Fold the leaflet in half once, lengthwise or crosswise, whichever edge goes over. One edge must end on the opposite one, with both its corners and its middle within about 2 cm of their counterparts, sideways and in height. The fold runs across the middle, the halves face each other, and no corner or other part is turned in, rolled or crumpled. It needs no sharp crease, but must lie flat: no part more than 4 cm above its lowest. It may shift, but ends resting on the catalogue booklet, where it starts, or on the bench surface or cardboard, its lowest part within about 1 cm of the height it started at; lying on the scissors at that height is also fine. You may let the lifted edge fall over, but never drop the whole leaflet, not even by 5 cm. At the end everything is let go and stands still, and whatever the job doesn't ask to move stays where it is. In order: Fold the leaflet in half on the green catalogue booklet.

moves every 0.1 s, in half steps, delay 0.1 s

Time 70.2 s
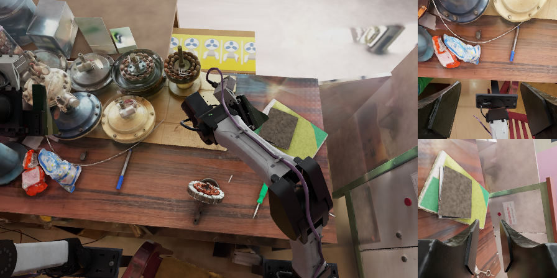C565 R545659345573529562554420475030 L409627319502588548600499497087

R500494500
hold
hold
hold
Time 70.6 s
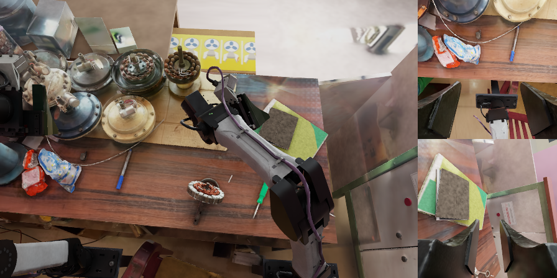C565 R546657345573528562553420473030 L409627319502588548600499497087

hold
hold
hold
hold
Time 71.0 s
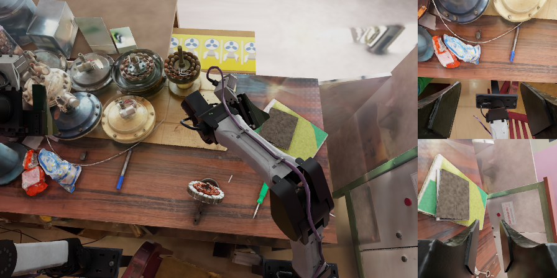C565 R546657345573528562553420473030 L409627319502588548600499497087

hold
hold
hold
hold
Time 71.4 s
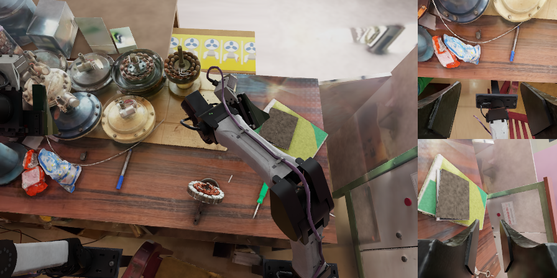C565 R546657345573528562553420472030 L409627319502588548600499497087

hold
hold
hold
hold
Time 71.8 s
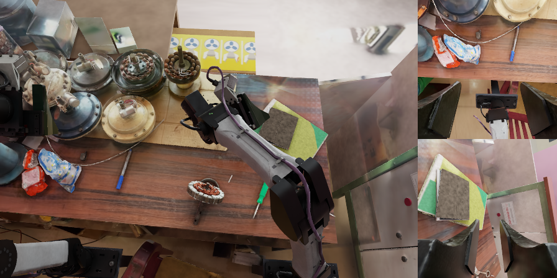C565 R546657345573528562553420472030 L409627319502588548600499497087

done
